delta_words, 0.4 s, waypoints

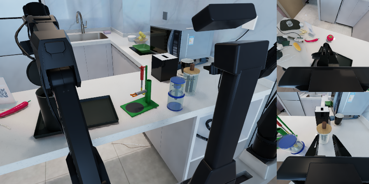R 348 325 833, -38 26 89, 92 0 39, 41. L -408 215 705, -59 50 63, 73 -1 68, 0. Camera 533, 0 49 87, 100 0 0

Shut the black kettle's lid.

R right 0 tipaway 0 open 1 L right 1 down 18 near 3 tipnear 3 tipright 2 open 1
